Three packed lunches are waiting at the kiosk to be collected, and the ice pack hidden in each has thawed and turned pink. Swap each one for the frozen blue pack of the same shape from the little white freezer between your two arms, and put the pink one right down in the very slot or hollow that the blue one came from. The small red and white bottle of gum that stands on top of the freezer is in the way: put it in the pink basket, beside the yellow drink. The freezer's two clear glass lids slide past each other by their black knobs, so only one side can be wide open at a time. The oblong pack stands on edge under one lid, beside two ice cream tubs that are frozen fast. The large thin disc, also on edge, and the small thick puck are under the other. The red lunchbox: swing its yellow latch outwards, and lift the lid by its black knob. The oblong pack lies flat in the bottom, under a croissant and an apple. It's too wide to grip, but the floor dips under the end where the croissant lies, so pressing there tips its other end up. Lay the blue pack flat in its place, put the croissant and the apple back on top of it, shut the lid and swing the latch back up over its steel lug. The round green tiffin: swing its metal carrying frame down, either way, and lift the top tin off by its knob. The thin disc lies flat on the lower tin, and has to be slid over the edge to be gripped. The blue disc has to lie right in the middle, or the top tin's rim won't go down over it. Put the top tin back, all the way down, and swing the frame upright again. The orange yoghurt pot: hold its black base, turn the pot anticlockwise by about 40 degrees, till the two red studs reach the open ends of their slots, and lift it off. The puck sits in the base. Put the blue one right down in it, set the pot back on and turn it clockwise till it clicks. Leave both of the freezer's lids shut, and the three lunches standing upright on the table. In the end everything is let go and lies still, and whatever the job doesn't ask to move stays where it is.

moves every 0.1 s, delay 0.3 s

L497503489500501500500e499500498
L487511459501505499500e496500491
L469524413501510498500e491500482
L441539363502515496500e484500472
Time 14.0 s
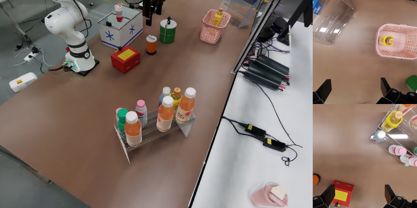C554 R500595421499600505457504410087e400552475 L641590662502600501466501406088e535556704

L448533388502512496500e486500477
L419542369503516495500e479500473
L444527418502511496500e485499484
L403537390501516494500e476499480
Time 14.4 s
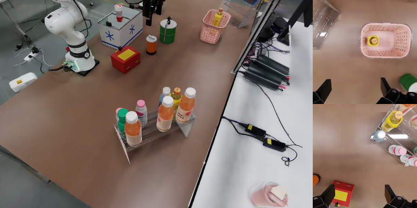C554 R500595421499600505457504410087e400552475 L631596636503600499457501410088e534556701

L428526424501512495500e482499487
L372538394500519493500e471498481
L405528427500514494500e477498487
L346539409498521493500e467498484
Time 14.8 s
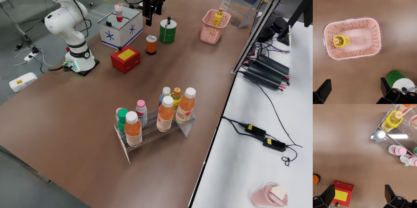C554 R500595421499600505457504410087e400552475 L602608597505600499441503419088e527556692

L389528441498515494500e475498491
L331538436496521494500e466498490
L380527461497515495500e475498495
L326535466494522495500e466498495
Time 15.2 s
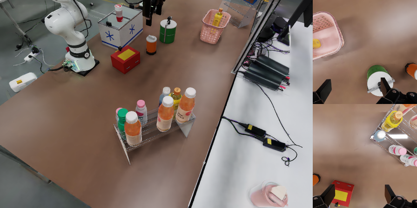C554 R500595421499600505457504410087e400552475 L567617573509600497428504430088e520556688

L379524481495515496500e476498498
L334531494494521497500e469498499
L387521501495514497500e478498500
L353525515494519498500e472498502
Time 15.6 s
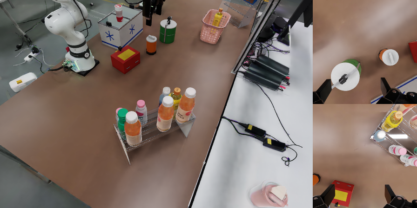C554 R500595421499600505457504410087e400552475 L519627558510599491416504446088e511556685

L402517514495513498500e481499502
L381520527494515499500e478499504
L386519534494515500500e479499505
L404516532495513500500e482499504
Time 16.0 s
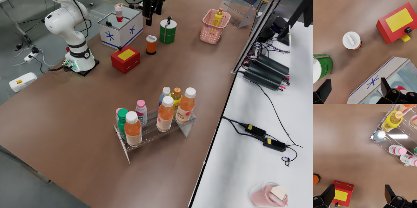C554 R500595421499600505457504410087e400552475 L474635559508599485407502463088e503556685

L442510521497508499500e488499503
L479504507497503499500
L501499495
L508499492
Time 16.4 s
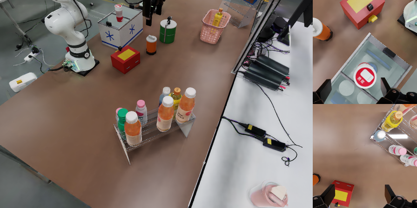C554 R500595421499600505457504410087e400552475 L437641571504598480402500480088e497555686

L506499494
L504499496
L502499498
hold
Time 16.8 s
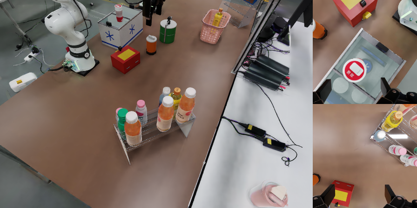C554 R500595421499600505457504410087e400552475 L436642571504598480402499480088e496555686

hold
hold
hold
hold
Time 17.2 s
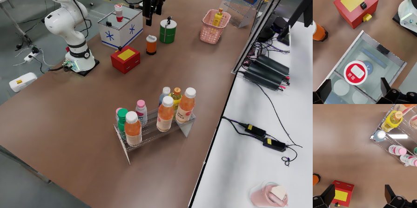C554 R500595421499600505457504410087e400552475 L437642570504598478402500480088e496555686

L500498501
L501498501
L501498501
L501498501
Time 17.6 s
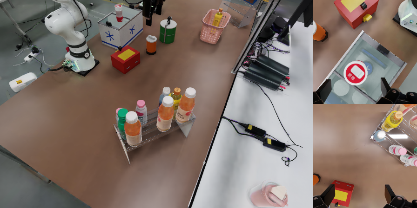C554 R500595421499600505457504410087e400552475 L437642570504597478402500480088e496555686

L501498501
hold
hold
hold
hold
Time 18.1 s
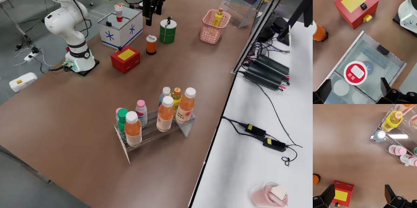C554 R500595421499600505457504410087e400552475 L437641570504597478402500480088e496555686

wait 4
L502507499501500500495
L503513497501500500495
L503519496501500500495
L501522494
L498523492
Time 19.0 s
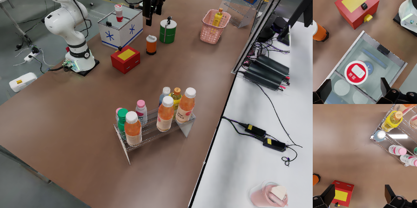C554 R500595421499600505457504410087e400552475 L438642570505597478402500479083e496555686

L496522491
L494520490
L493518490
L493517490
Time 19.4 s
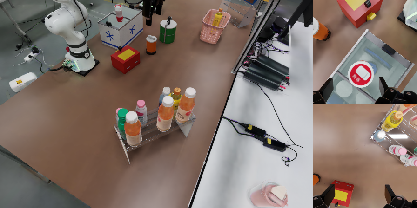C554 R500595421499600505457504410087e400552475 L440647570506597478402502479083e496555686

L493516490
L493516491
L493514491
L493511492
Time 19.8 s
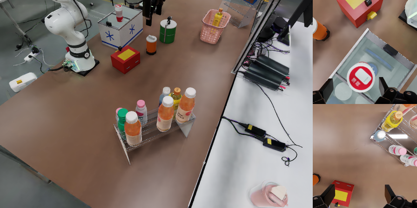C554 R500595421499600505457504410087e400552475 L440650569506597478402502479083e497556684

L493509493
L494507493
L494506493
L494506493
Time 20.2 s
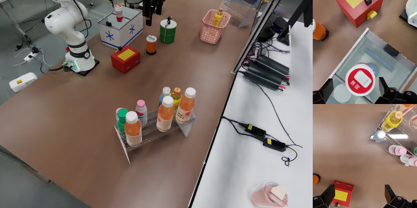C554 R500595421499600505457504410087e400552475 L440652569506597479402502479083e497557683

L494506494
L495505494
L496502495
L497499496
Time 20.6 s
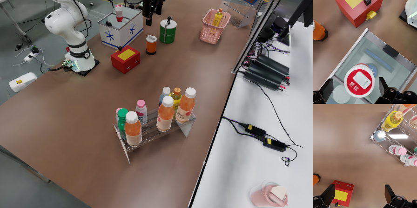C554 R500595421499600505457504410087e400552475 L439653569506597478402501480083e497557682

L498497497
L499497499
L500497501
L501499502
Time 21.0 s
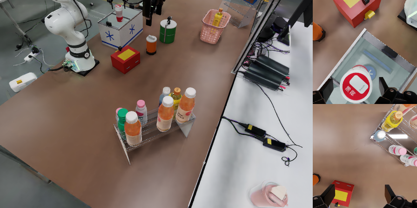C554 R500595421499600505457504410087e400552475 L438654567505598478402500480083e497558681

L501500503
L501500503
L501500503
L501499502
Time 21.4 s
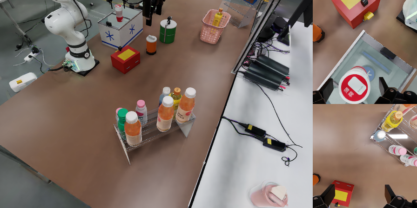C554 R500595421499600505457504410087e400552475 L438653567504597478402500480083e497558680

hold
hold
hold
hold
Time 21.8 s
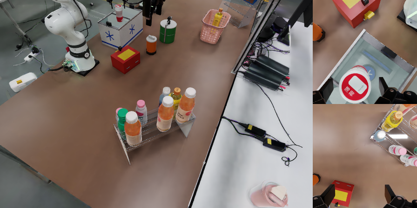C554 R500595421499600505457504410087e400552475 L438654567505598479402500480083e497558680

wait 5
L501499501500500500460
L501500501500500500460
L501500501500500500460
L501500501500500500460
L501500501500500500460
L501500501499500500460
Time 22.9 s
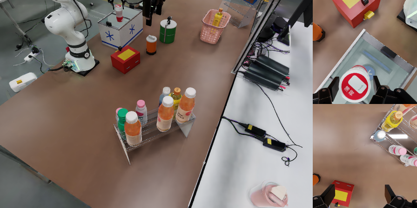C554 R500595421499600505457504410087e400552475 L438653567505598479402500480051e497558680

L500500501499500500460
hold
hold
hold
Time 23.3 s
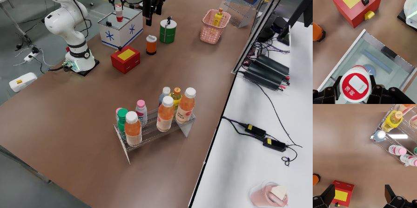C554 R500595421499600505457504410087e400552475 L438653567505598479402500480051e497558680

hold
R493510509499501500492 L501495500
R486519519498501501492 L501491500
R480527528497502501493 L501486500
R479522527496502501500 L500487500
R474522529495503501493 L502486501
R471523529494503500493 L504485502
R469527530493503500493 L505483503502499501490
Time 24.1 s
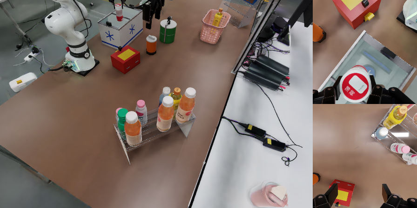C554 R498602426497600506457504410079e397551478 L438651567505597477402500480051e497557682

R472523525494502500500 L504485503
R471524526493503501492 L515487507503498501490
R471524526493503501492 L526488509503497501490
R470527528493503501494 L537490512503496501490
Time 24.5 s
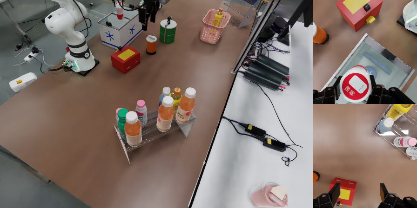C554 R494608433496600504455502411072e389550483 L440648567506597476402501478051e497556684

R475522523493502500500 L533492512503498501490
R474523523493502500493 L537494514502498501490
R473524524493503500492 L538496515502498501490
R471527526493503500493 L542497515501497501490
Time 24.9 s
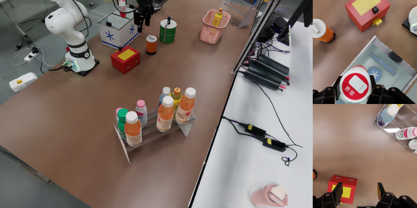C554 R487617442494600502453498412064e381549488 L449644568507597477404501472051e498554688

R475521521493502499500 L535497511
R474521522493502499493 L536497510500498502490
R473522523492503499493 L537496511500497502490
R472526525492503500493 L541496511500497502490
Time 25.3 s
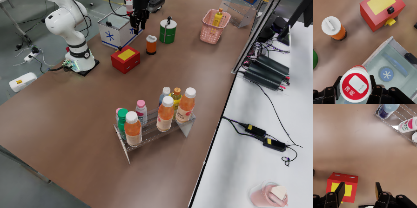C554 R481625450492600499451495413057e374549492 L461644572509597479406502467051e498552695

R476521520493502499500 L534496509
R475522520493502499492 L535496509500498502490
R475522521493502499493 L536496509500498502490
R473525525493503499493 L540496509500497502490
